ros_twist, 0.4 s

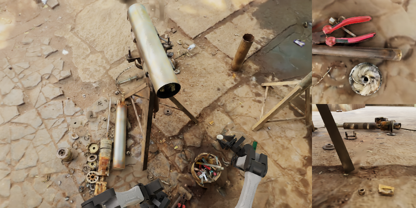R 512 -340 30, 70 71 -7, 71 -70 -1, 38. L 87 85 140, -26 -43 -87, -85 52 0, 74. Camera 39 75 1387, 46 3 -89, 7 -100 1

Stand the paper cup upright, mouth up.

right_twist: {linear: {x: -0.001, y: 0.000, z: 0.000}, angular: {x: 0.00, y: 0.00, z: 0.00}}
right_gripper: {position: 0.067}
left_twist: {linear: {x: 0.000, y: 0.000, z: 0.000}, angular: {x: 0.00, y: 0.00, z: 0.00}}
left_gripper: {position: 0.074}
